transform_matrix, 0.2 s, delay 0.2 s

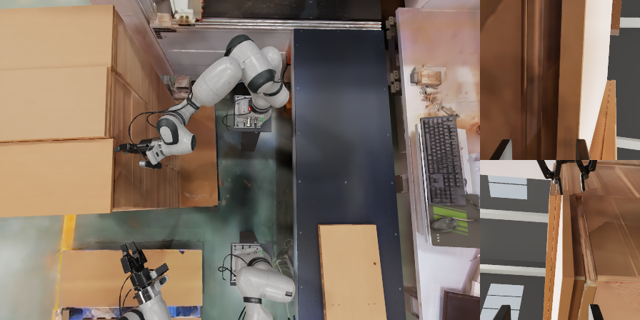R -569 -285 453, -48 88 -3, 8 0 -100, 60. L -650 115 417, -97 -6 -23, -23 -4 97, 50. Camera -114 -91 1513, 0 15 -99, 100 2 0
right matrix: 0.875 0.079 -0.478 -0.569 0.479 0.004 0.878 -0.285 0.071 -0.997 -0.035 0.453; gripper: 0.060
left matrix: 0.071 -0.231 -0.970 -0.650 -0.997 -0.042 -0.063 0.115 -0.026 0.972 -0.234 0.417; gripper: 0.050

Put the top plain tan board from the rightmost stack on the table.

right matrix: 0.875 0.079 -0.477 -0.569 0.479 0.004 0.878 -0.285 0.071 -0.997 -0.034 0.453
left matrix: 0.061 -0.071 -0.996 -0.651 -0.998 -0.004 -0.061 0.129 0.000 0.997 -0.071 0.426; gripper: 0.040
